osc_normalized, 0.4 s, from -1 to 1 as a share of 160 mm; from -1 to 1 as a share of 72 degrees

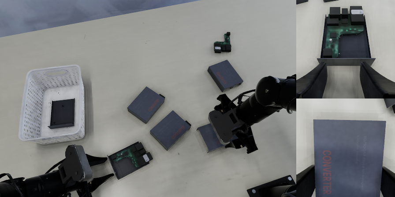R 210 -239 24, 0 19 -98, 100 8 1, 74. L 195 106 22, 16 -77 -61, -98 -21 1, 40. Camera 66 21 620, 45 -12 -88, -25 -97 0

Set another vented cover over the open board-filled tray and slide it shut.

[0.000, 0.084, 0.375, 0.000, -0.008, 0.011, -0.24, 0.000, 0.000, 0.000, 0.000, 0.000, 0.000, 0.20]
